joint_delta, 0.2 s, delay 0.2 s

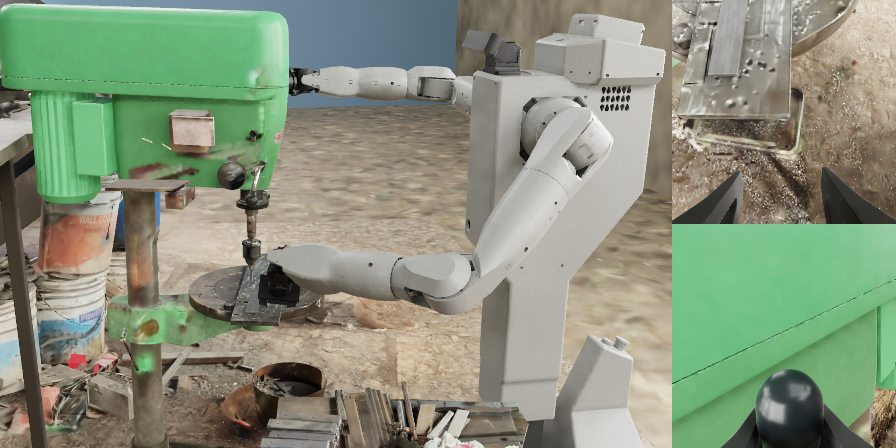R joints 25 -93 -29 90 -102 -7 31, 662 -517 685, 84 54 4, 54 -82 -17, 29. L joints 47 22 -63 -72 7 17 57, 627 -93 168, 0 -67 -74, -98 14 -12, 48. Camera 780 1739 926, -16 -95 -28, -99 16 0

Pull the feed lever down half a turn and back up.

R499501498500499510480528 L500500500500500500500501
